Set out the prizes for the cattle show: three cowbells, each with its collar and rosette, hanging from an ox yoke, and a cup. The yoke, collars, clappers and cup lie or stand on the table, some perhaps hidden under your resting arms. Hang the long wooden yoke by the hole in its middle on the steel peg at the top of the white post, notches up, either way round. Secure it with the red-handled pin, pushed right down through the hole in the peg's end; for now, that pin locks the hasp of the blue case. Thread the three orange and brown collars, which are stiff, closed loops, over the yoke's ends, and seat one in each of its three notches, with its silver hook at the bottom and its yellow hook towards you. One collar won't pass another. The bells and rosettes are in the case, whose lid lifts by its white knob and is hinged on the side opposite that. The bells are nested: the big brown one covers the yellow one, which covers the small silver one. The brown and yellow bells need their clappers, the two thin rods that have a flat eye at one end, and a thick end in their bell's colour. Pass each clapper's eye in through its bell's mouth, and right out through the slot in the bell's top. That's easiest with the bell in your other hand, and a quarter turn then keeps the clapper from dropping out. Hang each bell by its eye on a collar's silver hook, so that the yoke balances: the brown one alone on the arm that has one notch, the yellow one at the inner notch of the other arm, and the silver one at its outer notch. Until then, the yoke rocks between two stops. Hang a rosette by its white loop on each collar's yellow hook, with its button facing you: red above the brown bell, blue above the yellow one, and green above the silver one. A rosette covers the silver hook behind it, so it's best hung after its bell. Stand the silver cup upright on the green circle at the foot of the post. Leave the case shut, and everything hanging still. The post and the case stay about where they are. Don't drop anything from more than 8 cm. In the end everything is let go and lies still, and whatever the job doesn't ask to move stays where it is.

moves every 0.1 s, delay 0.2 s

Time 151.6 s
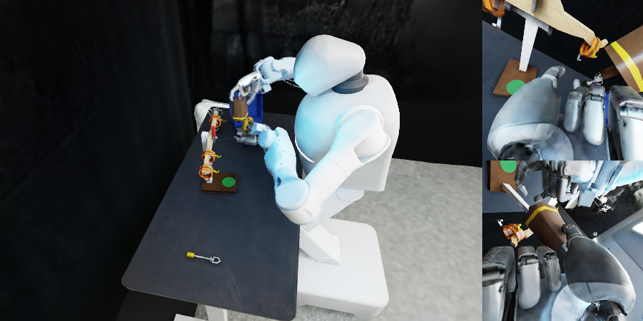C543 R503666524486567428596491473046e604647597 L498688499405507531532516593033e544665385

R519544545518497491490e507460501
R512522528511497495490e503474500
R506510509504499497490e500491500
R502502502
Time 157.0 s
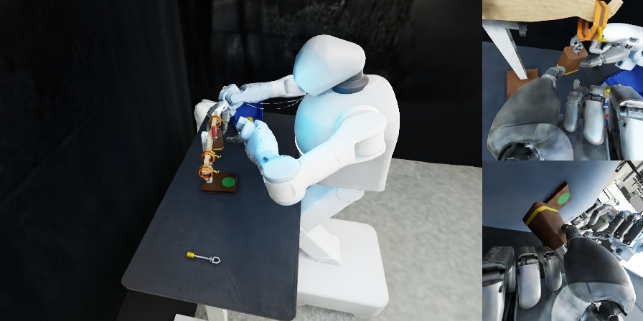C543 R473703523505576435600500508046e571669578 L491695504419526552558538572033e533648391

R499505496
R500505497
R500505497
R499504497
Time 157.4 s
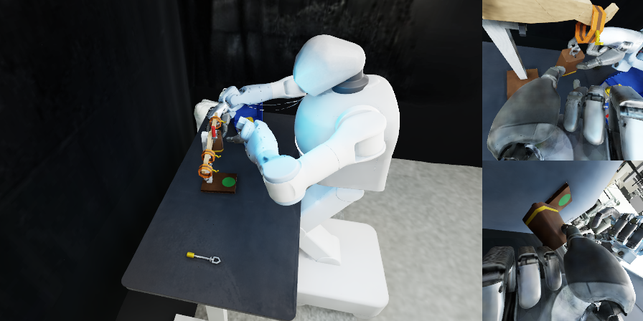C543 R473706521505576435600500508046e571670577 L491695504419526552558538572033e533648391

R499504497
R500504498
R500503498
R499503498
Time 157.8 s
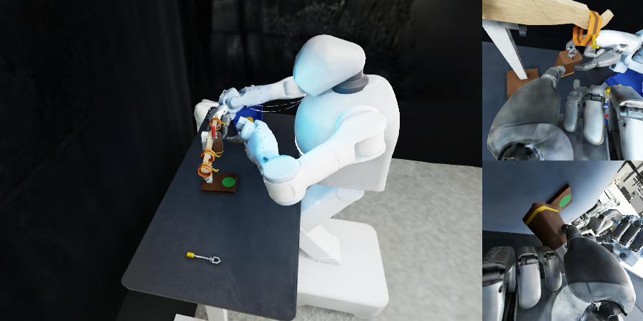C543 R473707520505576435600500508046e571671577 L491695504419526552558538572033e533648391

R499503498
R500502498
R500503498e499496502
R499503498e498496502
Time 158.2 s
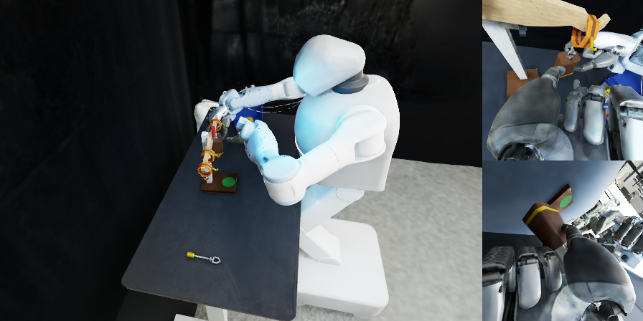C543 R473708519505576435600500508046e570671576 L491695504419526552558538572033e533648391

R499503499
R499503499
R499503498
R500503498
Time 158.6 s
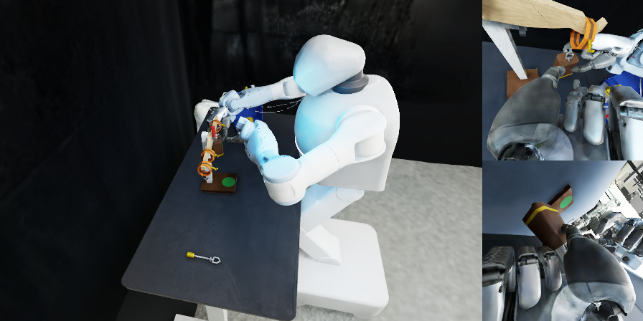C543 R472710519505576435600500508046e570670577 L491695504419526552558538572033e533648391

R500502498
hold
hold
hold
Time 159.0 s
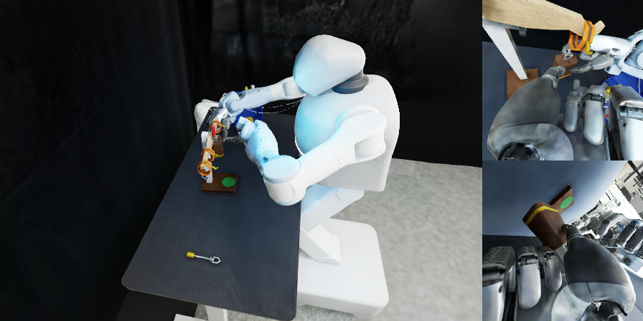C543 R472711518505576435600500508046e570671576 L491695504419526552558538572033e533648391

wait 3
R500500500500501500519
R500500500500501500519
R500500501500500500515
hold
hold
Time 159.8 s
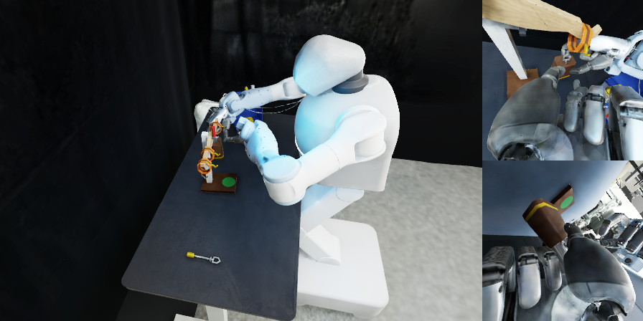C543 R472711518505576435600500507058e570671576 L491695504419526552558538572033e533648391

hold
hold
hold
hold
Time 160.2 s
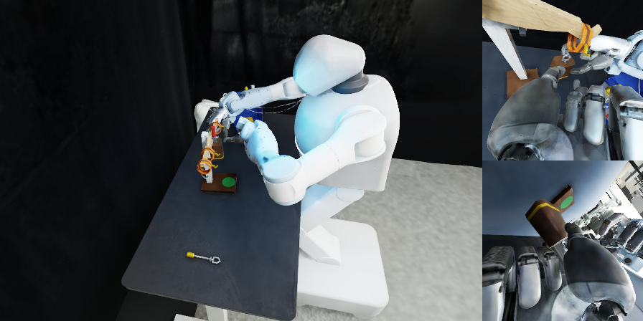C543 R472711518504576435600500507058e570671576 L491695504419526552558538572033e532647391

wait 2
L500500501e499499501
L502500503499501503500e498496503
L503499506498503506500e496491505
L505499508498506509500e493486507
L506499509497507512500e492482509
L507499508496509515500e492477511
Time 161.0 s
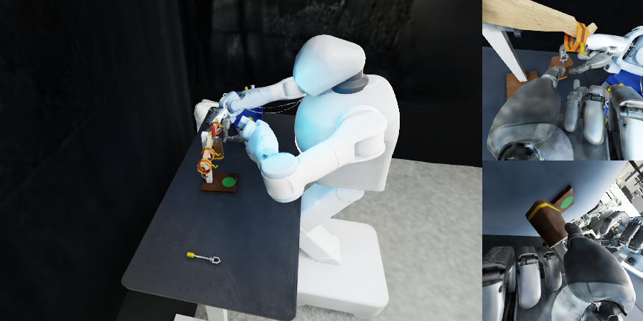C543 R472711518504576435600500507058e570671576 L492695506420520556558545568033e531643393

L508499507495511517500e492473513
L508500504494512518500e492469514
L508500500494514519500e494465515
L507500495493516520500e496462515
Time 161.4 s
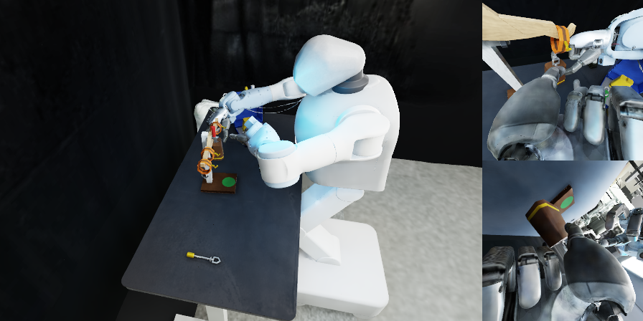C543 R472711518504576435600500507058e570671576 L496695509426506567554564555033e528632398

L506501489492517520500e499460516
L504501482491518520500e502459516
L502501475489518519500e506458515
L500500467488518517500e510456515
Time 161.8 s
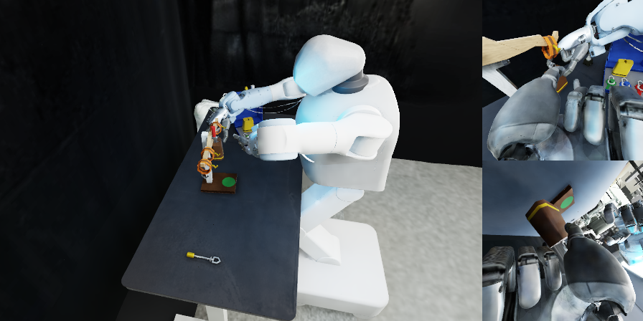C543 R472711518504576435600500507058e570671576 L498696504446495584543584533033e528616405

L498497460487518516500e513457515
L496495454486517514500e516459514
L494492450486515512500e518461513
L494488448486513510500e520464512
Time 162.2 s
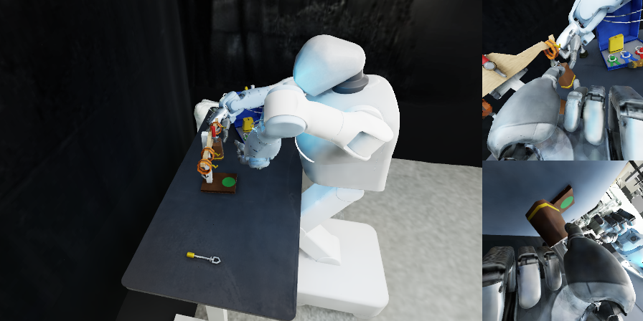C543 R472711518504576435600500507058e570671576 L498696486471502596527596506033e533598411

L495486447485511508500e522467511
L495484449486509506500e522471509
L497482452488507505500e521476508
L499483458490505504500e519480507
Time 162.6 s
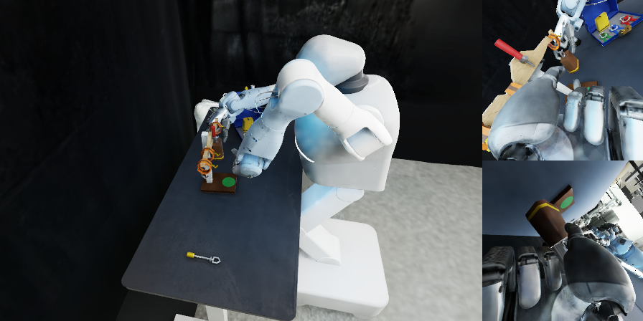C543 R472711518504576435600500507058e570671576 L496691464487521597513597481033e541584415

L499485466491503503500e515485506
L500488476494502502500e512489504
L500493487497502501500e506494502
L500498495e502498501
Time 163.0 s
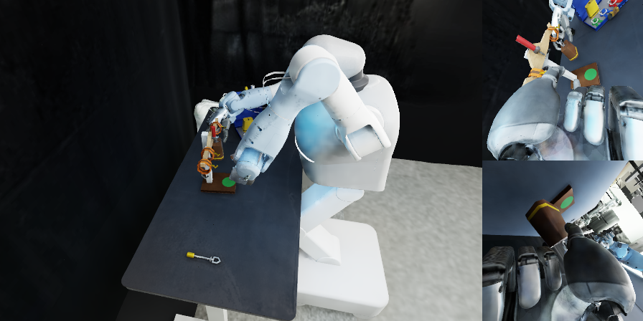C543 R472711518504576435600500507058e570671576 L495684449491532594507595468033e547577418

hold
hold
hold
hold
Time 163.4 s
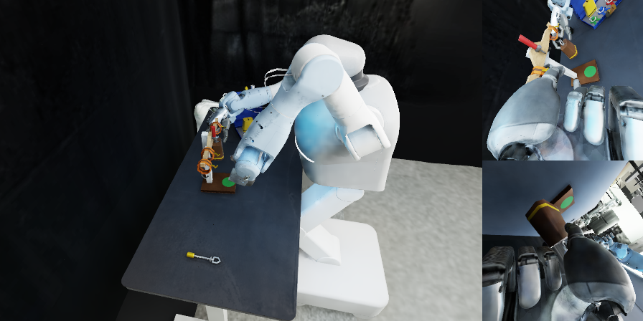C543 R472711518504576435600500507058e570671576 L495684447492533594507594467033e548577418

L499503498498501500500e499501500
L495512492494503499500e493506499
L489525483488507499500e485514498
L483537473482510500500e479522497
L479545464478511500500e475528496
L473549455474512501500e474534496
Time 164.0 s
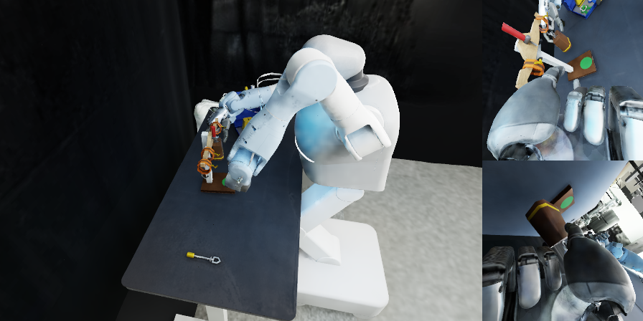C543 R472711518504576435600500507058e570671576 L490694440501550587502587450033e543583417

L468550447472512502500e474538495
L464548441471512504500e476542494
L463543438470511506500e479543494
L462536439471510507500e483543494
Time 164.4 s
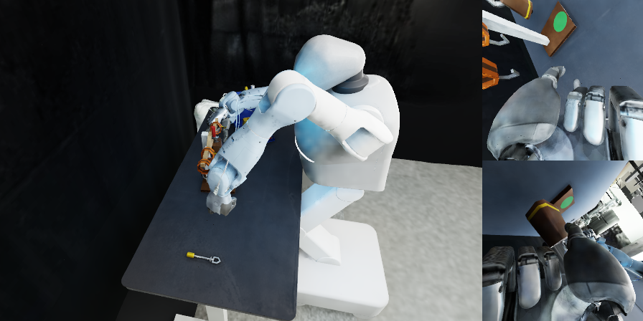C543 R472711518504576435600500507058e570671576 L476714417512582556486558420033e532598415

L464529443473509507500e487542493
L468522450477507507500e491538494
L473515459481506507500e494532495
L480509470485504506500e497524496
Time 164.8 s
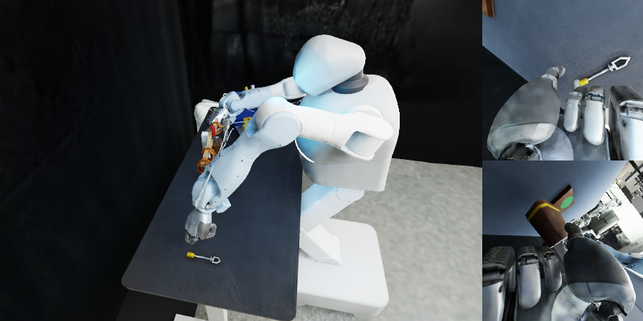C543 R472711518504576435600500507058e570671576 L459727393506598518469518407033e526614413

L490505483492502503500e499513498
L497503494e500505499
hold
hold
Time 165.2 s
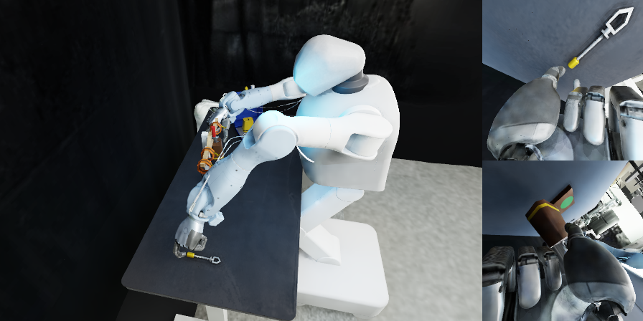C543 R472711518504576435600500507058e570671576 L453729385501600503464503407033e525622412

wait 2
R500499499499501500500e501501499
R500496499497503500500e505505500
R500492501494506500500e510509500
R500488503492509500500e515513500
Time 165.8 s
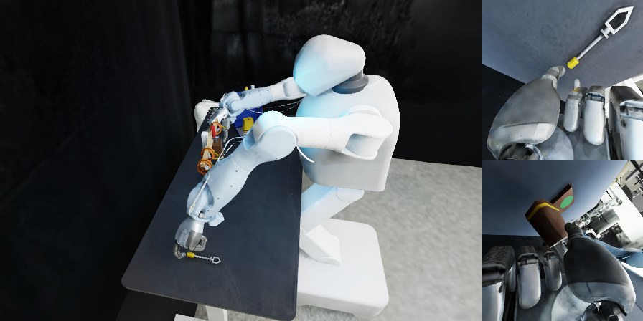C543 R472710518503575433600501505058e572672576 L453729385501600503464503407033e525622412

R501486508491511500500e520515500
R502484514491513499500e524516500
R503482522491515499500e528516500
R505482530491516499500e531515501
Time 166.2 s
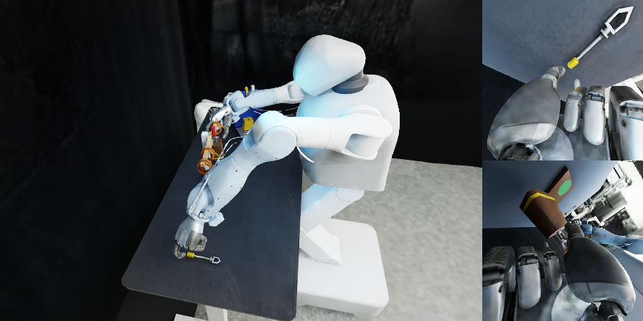C543 R472703522491566425599500489058e580678576 L453729385501600503464503407033e525622412

R508483536492517499500e533512501
R511484541494517499500e534510501
R513486543496517498500e533507501
R515486541497515498500e531505501
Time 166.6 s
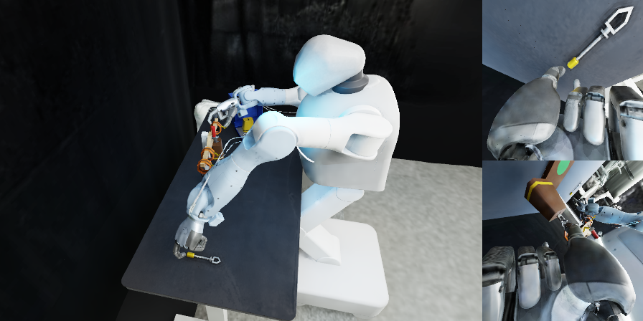C543 R476695537472557422593497464058e593683576 L453729385501600503464503407033e525622412

R516488538498513498500e527503501
R514491532500511499500e523501501
R511493524500508499500e517500500
R507495514500505499500e510500500
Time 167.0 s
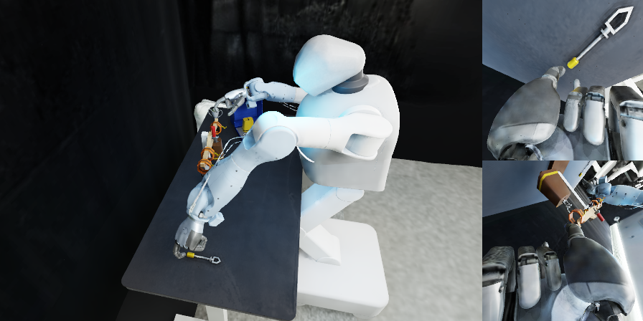C543 R482690553458556428584494446058e604685577 L453729385501600503464503407033e525622412

R503498505e504500500
hold
hold
hold
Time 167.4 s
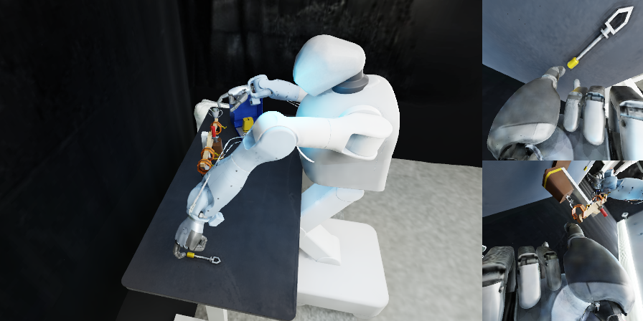C543 R484689557456556430582493443058e608685576 L453729385501600503464503407033e525622412

hold
R502505501500502500500e503504496
R508517504501507499500e513512485
R517531511503515497500e525520472
R528540523505522495500e537523460
R541544535507526493500e545519453
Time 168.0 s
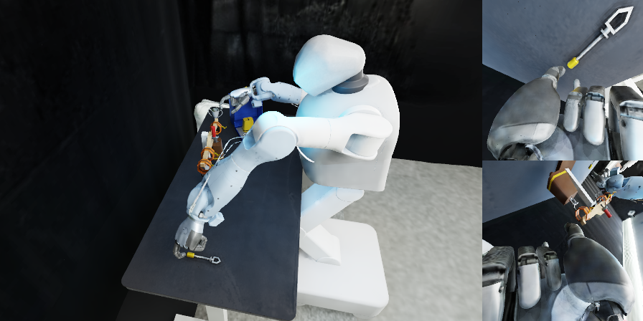C543 R488696559449559438574493433058e615689569 L453729385501600503464503407033e525622412

R553543544508529491500e549511450
R560537547509529490500e546503452
R557528541509524491500e538498460
R537515525505514495500e522497476
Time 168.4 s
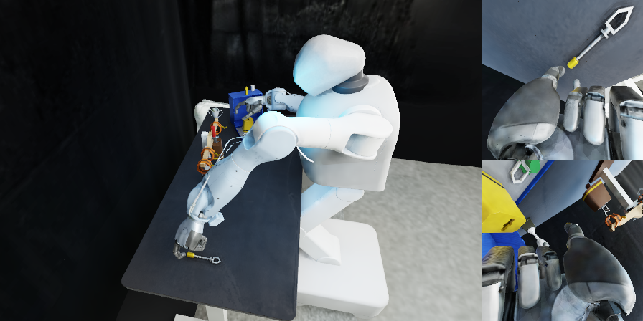C543 R510714577438573471539497408058e631695552 L453729385501600503464503407033e525622412

R515505509502506498500e509498490
R503501502
hold
hold
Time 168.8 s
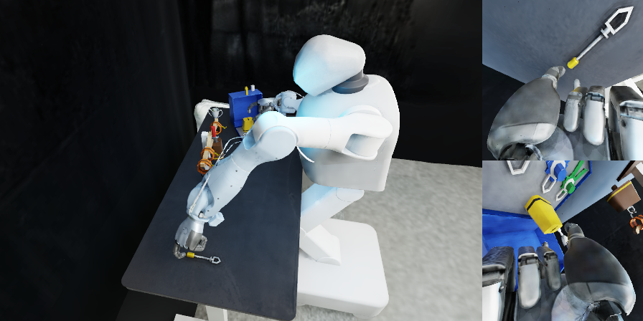C543 R519717584438577483526500404058e638694543 L453729385501600503464503407033e525623412

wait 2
R498505499500499500492 L500506500500500500495
R496510499500499500492 L500512500500500500495
R495511499 L501514500
R495512499e492506490 L501514500
R496511499e492506490 L501514501e499513508
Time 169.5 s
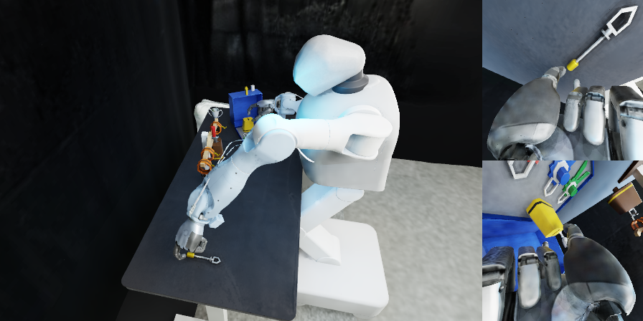C543 R518721583438577482527500404052e638695543 L453733384501600503464503407031e525626412

R497509498 L501511501e499511510
R497507499 L500508502
R497506499 L500507501
R497506499 L501508501
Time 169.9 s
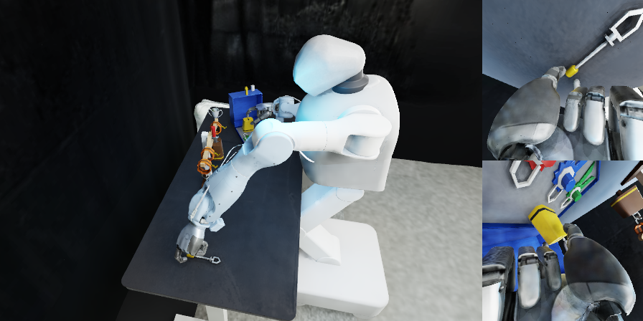C543 R516725583438577482527500404052e635696541 L453738384501600503464503407031e524631414

R499503499499500500460 L500504501501500500470
R500500500499500500460 L500501500501500500470
R500500500500500500468 L500500500501500500489
R499500500500500500468 L500500501500500500489
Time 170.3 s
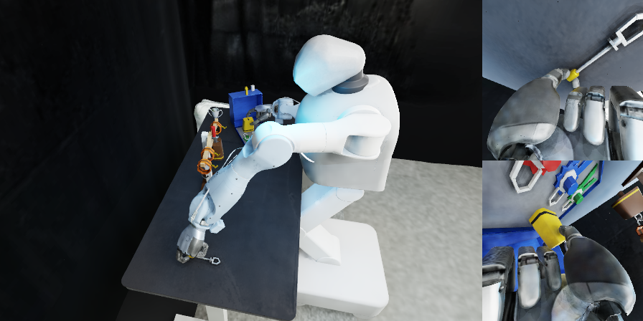C543 R516727583438577482527499404036e635696541 L454740384501600504464504407014e524633414

R499500500500500500468 L500500501500500500489e500501505
R500494500 L500496500
R500488500 L500493501
R500487500 L499491500
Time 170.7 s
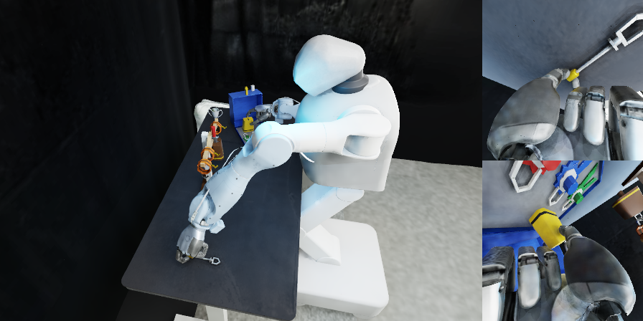C543 R516726583438577482527499404036e635696541 L454739385501600504465504407014e524632415

R500486500 L499491500
R500492500 L499494500
R500492500 L500494500
R500488500 L500492500e500494508
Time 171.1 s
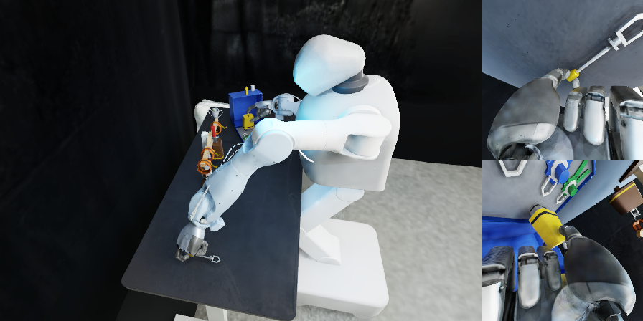C543 R516721583438577482527499404036e635696541 L453736385501600504464504407014e524629415

R500486500 L499490500e500493509
R500486500e495504493 L499491501
R500492501e494504491 L499494500
R499495500 L500498500
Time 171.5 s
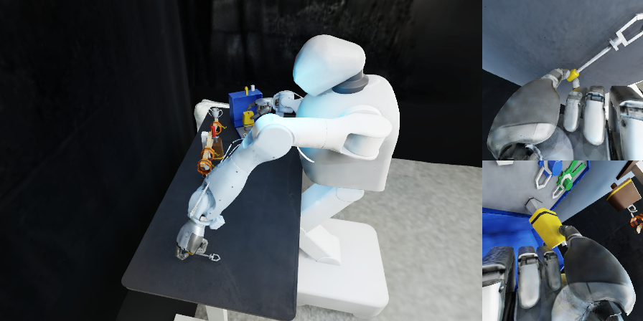C543 R516715583439577482527499404036e634697541 L454733385501600504464504407014e524627417

R499495500
R500495500
R500495500
R500496500
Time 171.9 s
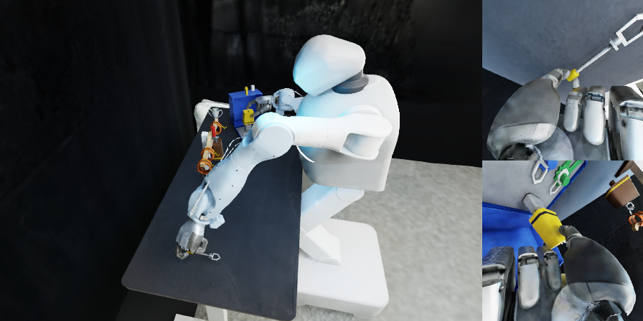C543 R516713583438577482527499404036e633697539 L454733385501600504464504407014e524626417

R500496500
R500496500e496503495
R499496500e496503494
R499497500
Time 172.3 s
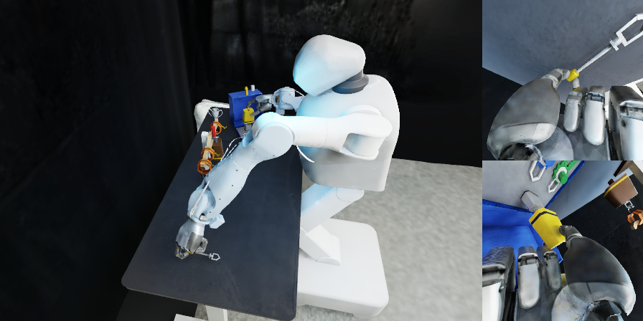C543 R516711583439577482527499404036e633698539 L454732385501600504464504407014e524626417

R500497501
R500496500
R500496500
R500496500 Le500501505
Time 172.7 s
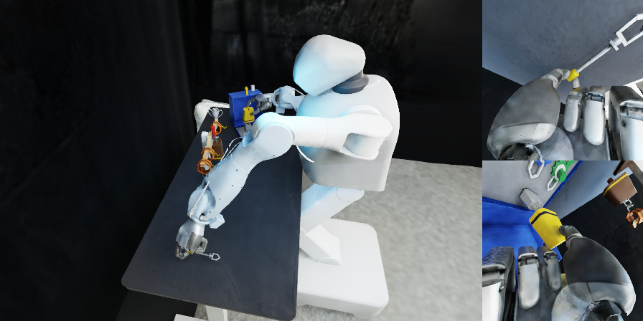C543 R516710583438577482527499404036e632698538 L454732385501600504464504407014e524626418

R500496500 Le500502505
R499497500
hold
Re498502496
